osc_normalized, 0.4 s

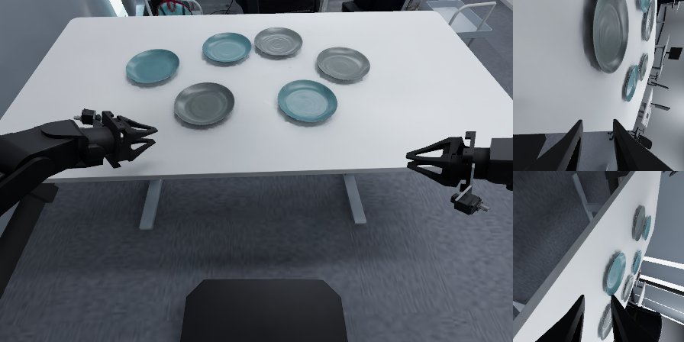R 478 -300 118, 42 73 -55, 27 48 84, 26. L 555 274 102, 59 -59 -55, 39 -39 83, 30. Base. Camera 219 27 518, 50 0 -86, 0 -100 0

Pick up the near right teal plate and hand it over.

[0.000, 0.000, 0.000, 0.000, 0.000, 0.000, 0.50, 0.000, 0.000, 0.000, 0.000, 0.000, 0.000, 0.41, 0.126, 0.012, 0.000]
